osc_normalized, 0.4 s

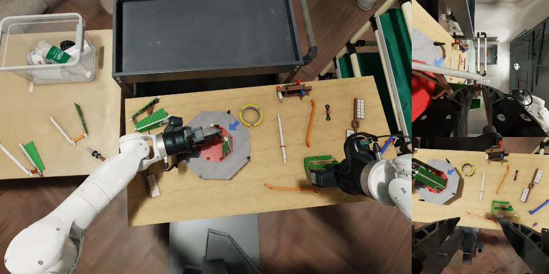R 350 -282 265, 20 9 -98, 12 -99 -6, 75. L 488 -20 168, 20 -98 0, 0 0 100, 11. Camera 308 22 861, 24 -1 -97, -4 -100 0

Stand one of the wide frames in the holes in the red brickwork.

[0.000, 0.000, 0.000, 0.000, 0.000, 0.000, -1.00, 0.001, -0.001, 0.002, 0.000, 0.000, 0.000, 0.24]
